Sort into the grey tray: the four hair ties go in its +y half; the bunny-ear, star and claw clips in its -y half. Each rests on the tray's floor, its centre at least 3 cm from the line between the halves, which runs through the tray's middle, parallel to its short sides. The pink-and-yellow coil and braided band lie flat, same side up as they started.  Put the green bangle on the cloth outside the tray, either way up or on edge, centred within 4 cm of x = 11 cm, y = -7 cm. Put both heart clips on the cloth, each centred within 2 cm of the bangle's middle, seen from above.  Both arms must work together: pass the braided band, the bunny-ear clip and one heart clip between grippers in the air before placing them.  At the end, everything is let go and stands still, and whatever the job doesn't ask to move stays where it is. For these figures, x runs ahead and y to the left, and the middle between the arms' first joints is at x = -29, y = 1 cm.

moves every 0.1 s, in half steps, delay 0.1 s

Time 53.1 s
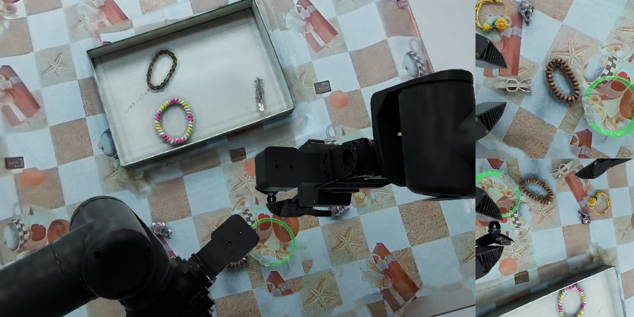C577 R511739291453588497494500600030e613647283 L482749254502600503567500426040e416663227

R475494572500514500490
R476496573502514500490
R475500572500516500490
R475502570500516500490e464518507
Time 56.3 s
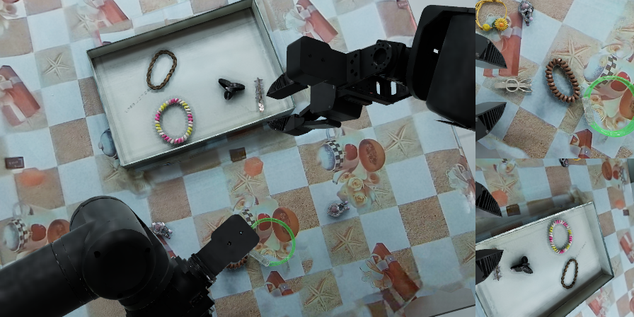C577 R513733319437577499500502600038e617650279 L482749254502600503567500426040e416663227

R554494446499478514500
R551498453499482512500
R543502460498486510500
R534502466498488508500
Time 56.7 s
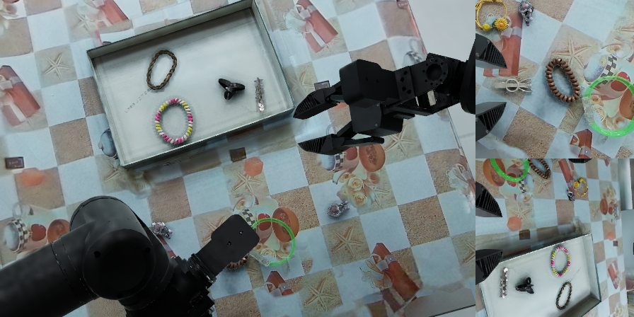C577 R523731310430570489485500599038e627647272 L482749254502600503567500426040e416663227

R530504476499492506500
R525504481497494505500
R519506486497494504500
R517506489
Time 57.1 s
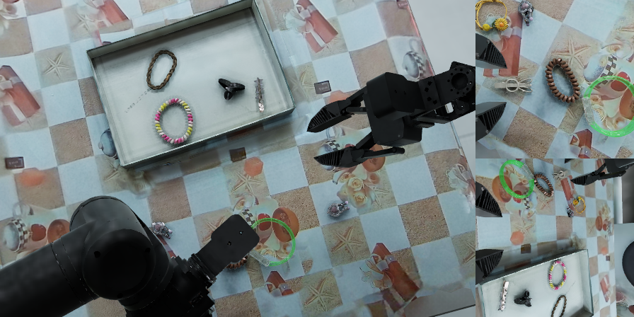C577 R528730305427566484479500598038e631646269 L482749254502600503567500426040e416663227

R515506489500496502500
R515504485
R517506487500496502500
R515504487500496502500
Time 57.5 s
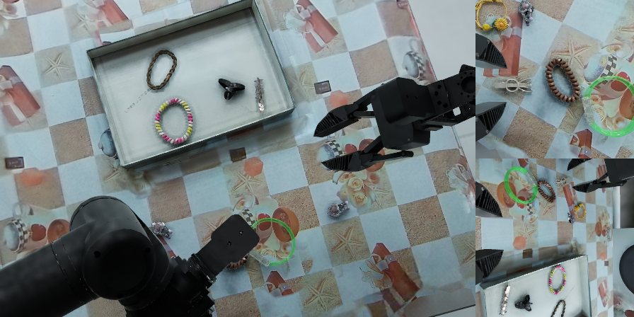C577 R530730304426565482476499597038e632646268 L482749254502600503567500426040e416663227

R512506490
R509506494
R503504495
R503504496
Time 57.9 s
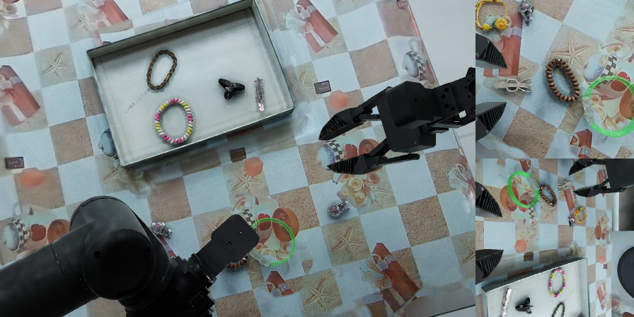C577 R532730303426564482475499597038e633645267 L482749254502600503567500426040e416663227

R503504496
R503504496
R503504496
R503504496
R503504496
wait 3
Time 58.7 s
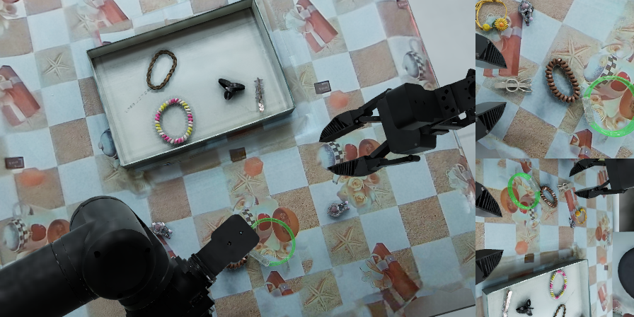C577 R532731302426565481475499597038e633645267 L482749254502600503567500426040e416663227

hold
L502508500
L502516498
L503528496
L503536495e505500507
L503528495498498500492e502494511
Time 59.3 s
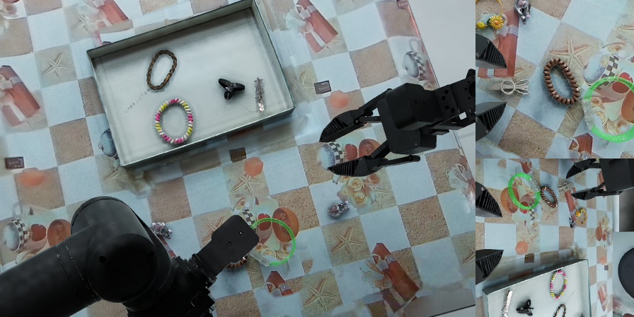C577 R532731302426565481475499597038e633645267 L482753254502600503567501426040e417664227

L498516498500500502492
L500506502500500500484
L502502500500500500484
L500500502500500500484
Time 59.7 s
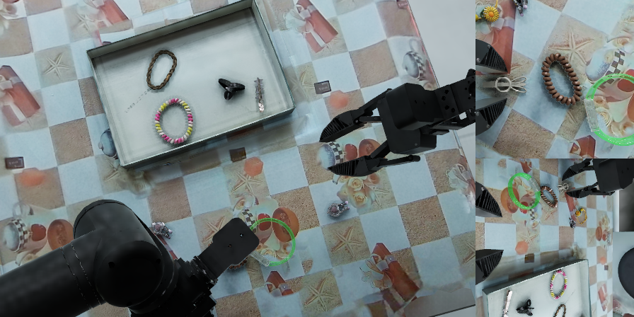C577 R532731302426565481475499597038e633645267 L482756254502600502567500426028e417664228

L500500500500500500484
L502500500500500500487
L500502500500500500488
L500502500500500500492
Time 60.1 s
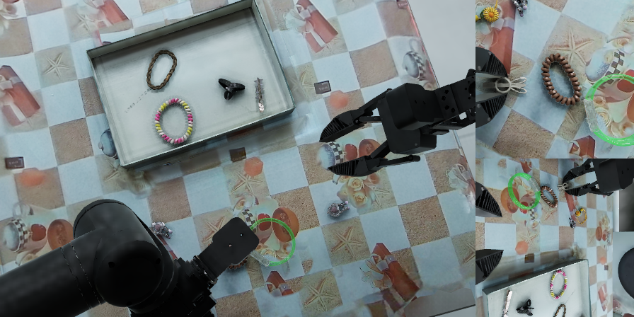C577 R532731302426565481475499597038e633645267 L482756254502600502567500426018e417664228

L500500500500500500492
L500492500500500500492
L500484500502500498490
L502468502505500495490
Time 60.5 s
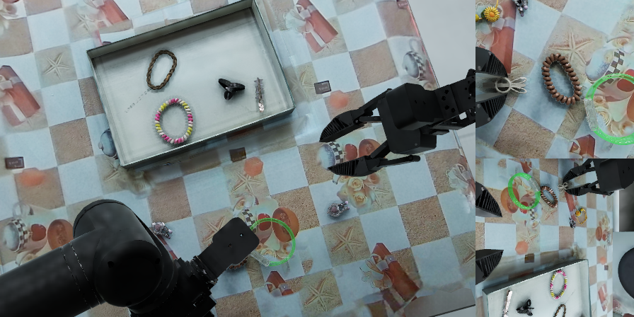C577 R532731302426565481475499597038e633645267 L482755254503600502567500426018e417663228

L502458502508500491490
L501462504508500491490e470472486
L502472502508500493490e476476489
L500486502
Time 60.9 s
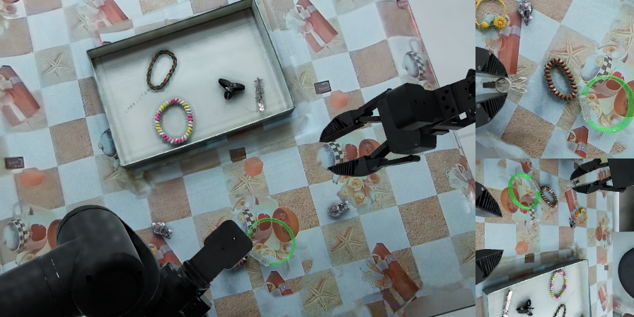C577 R532731302426565481475499597038e633645267 L482748254508599507567500426018e412660225

hold
hold
hold
L507494514501504496490
L513486527501508494490
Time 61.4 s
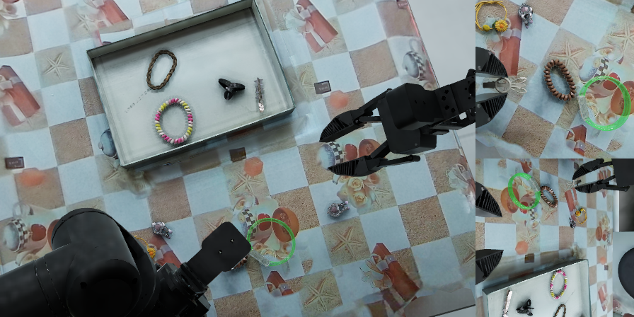C577 R532731302426565481475499597038e633645267 L483747254509599508567500426018e411658225

L520476549505514495490
L526472561506520493490
L526470561506520493490
R492498498 L523472564506518493490
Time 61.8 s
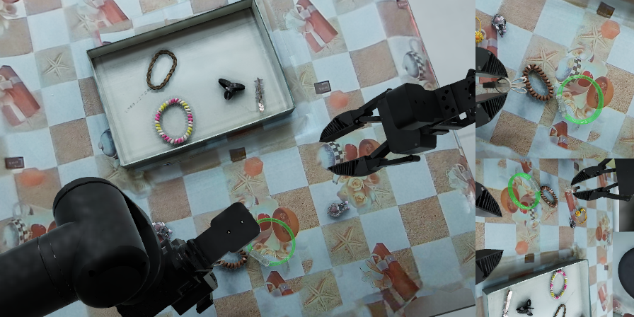C577 R532731302426565481475499597038e633645267 L487743263515598509558498418018e413655231

R482498496 L525474565506520491490e511462543
R475496495 L525474567508520493490e511456545
R478494495 L514484542505512497490
R469494491 L518486543503514495490
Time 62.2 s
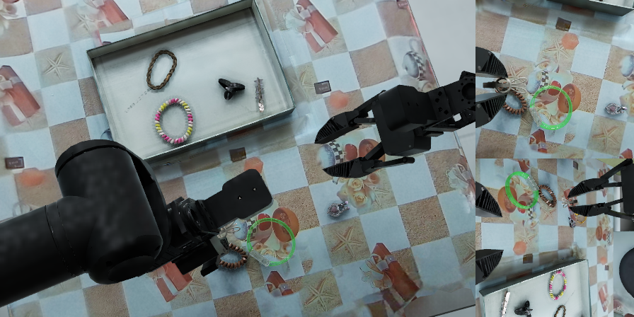C577 R530731301426565481475500597038e632646268 L492738275522597510546499411018e415649239

R453494488 L523486554504518493490
R440492483 L528480569508520493490
R461494490 L516490542503512496490
R461494490 L515494536503510496490
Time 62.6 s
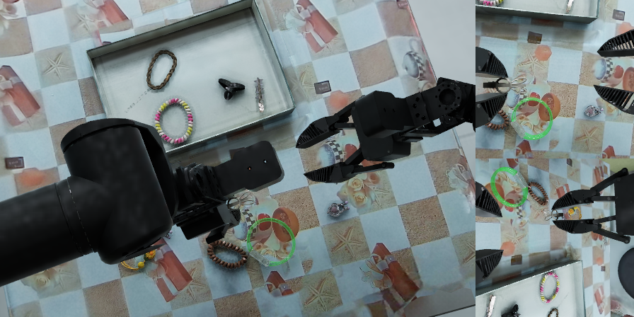C577 R523731300426565482475500597038e630648269 L497735285528595510535499406018e418644244

R457498491 L521496537503512496490
R452494486 L523494538503512496490
R465496491500498502500 L517496528503508496490
R471496492 L510498519
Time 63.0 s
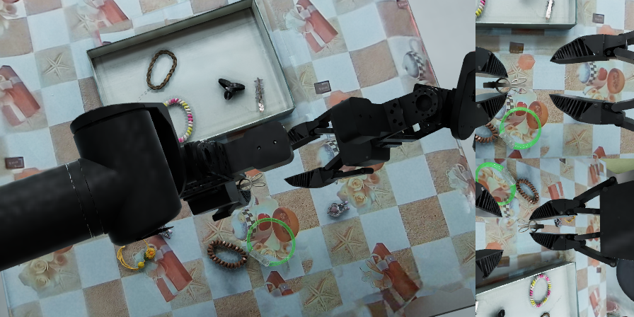C577 R516731298426565481475500597038e626650271 L501734292532594509527500404018e421642248

R473496494 L508500510
R477496495 L509500506500502500490
R477494493 L507498506
R479496494 L507498506
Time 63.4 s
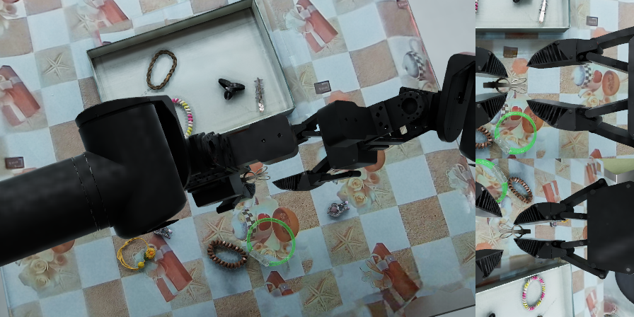C577 R512731297426565481475500597038e624651273 L503734294532594509526500403018e422641249

R485494495e494512499 L505500503
R485494495e494512499
R480496496
R482494496
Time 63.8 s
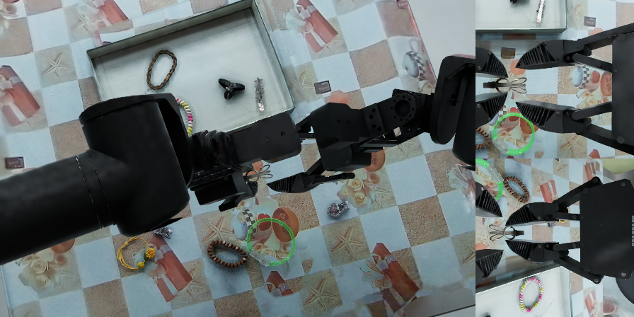C577 R509731296426565481475500597038e623652272 L503733295532594509526500403018e423641249

R490496498500498502492
R494496501500500502492
R494496501500500500484
R496496499500500500484
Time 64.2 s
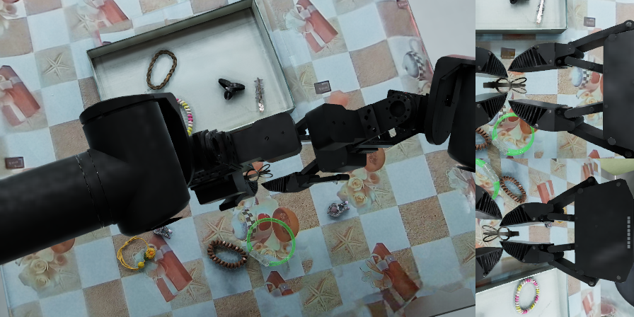C577 R508731296426565481475500597031e623653273 L503733295532594509526500403018e423641250

R494494499500500502484
R494494501502500502486
R494494501502500502488
R494494499500500502489
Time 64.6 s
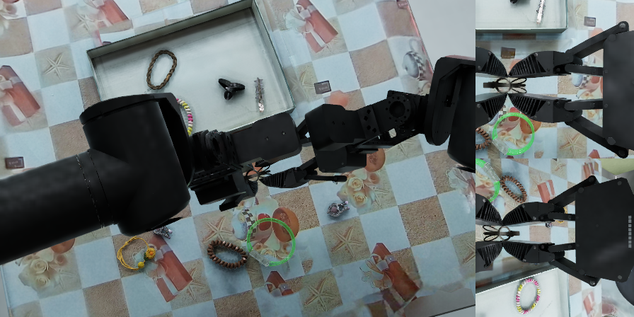C577 R508731296426565481475500597018e623653273 L503733295532594509526500403018e423641250

R494494499500498502493
R494494499500498502493
R494494499500500500493
R494494499
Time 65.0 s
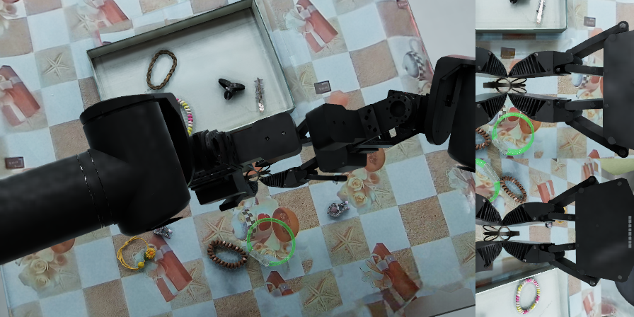C577 R508731296426565481475500597018e623653273 L504733295532594509526500403018e423641250

R494494501
R494494501
R494494501
R494494501
R494494501
R494494501
R494494501
R496494499
R496496499
R496496499
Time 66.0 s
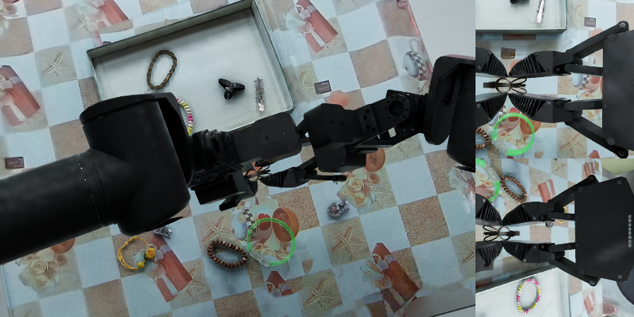C577 R508731296427565481475500597018e622653273 L503733295532594509526500403018e423641250

R496496499 L500500500500502498516
R496496499 L498500500500502498516
R496496497 L498500498500500500512
R504504499 L496500499500500502505
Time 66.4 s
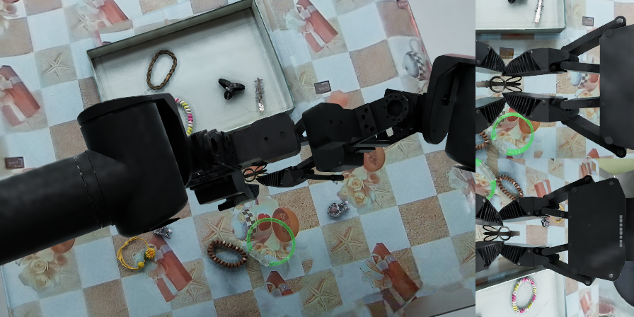C577 R507730296426564480474500597018e622653273 L504733295533594509525500403030e422641249

R515504507 L484500497
R524506513500504500490 L473500494
R522508541500516498490 L450504487500504502500
R514510558500524498490 L437504481501510504500
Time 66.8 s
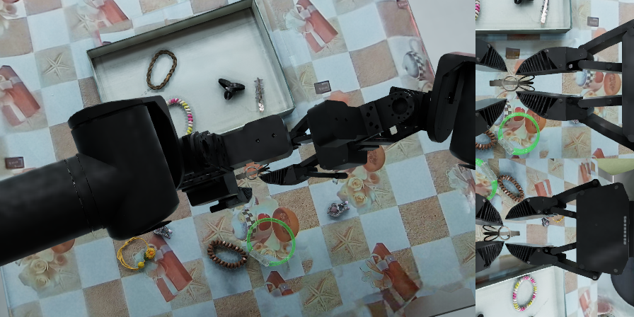C577 R508730298425563482476500597018e623653273 L500733294533594509524500403032e420640248

R498508569500528500490 L441508479500518508500
R487510571500532500490 L457512481500524510500
R485510554500524500490 L470510489502520509500
R487510552500524498490 L468512487502520509500
